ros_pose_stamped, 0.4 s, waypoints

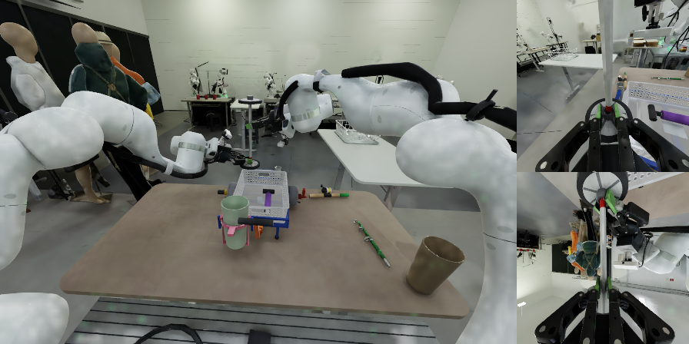R 735 56 356, 35 88 -34, -93 36 -1, 13. L 736 61 187, 32 -90 -31, -94 -34 1, 26. Camera -102 -27 571, 88 4 -47, 6 -100 1
right_pose: {position: {x: 0.7351, y: 0.0560, z: 0.3563}, orientation: {x: -0.465, y: 0.673, z: 0.320, w: 0.478}}
right_gripper: {position: 0.0132}
left_pose: {position: {x: 0.7356, y: 0.0613, z: 0.1873}, orientation: {x: 0.664, y: -0.461, z: 0.478, w: 0.343}}
left_gripper: {position: 0.0259}

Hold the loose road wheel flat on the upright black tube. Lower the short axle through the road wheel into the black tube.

right_pose: {position: {x: 0.7357, y: 0.0563, z: 0.3451}, orientation: {x: -0.465, y: 0.673, z: 0.321, w: 0.477}}
right_gripper: {position: 0.0000}
left_pose: {position: {x: 0.7359, y: 0.0617, z: 0.1880}, orientation: {x: 0.663, y: -0.460, z: 0.482, w: 0.340}}
left_gripper: {position: 0.0000}
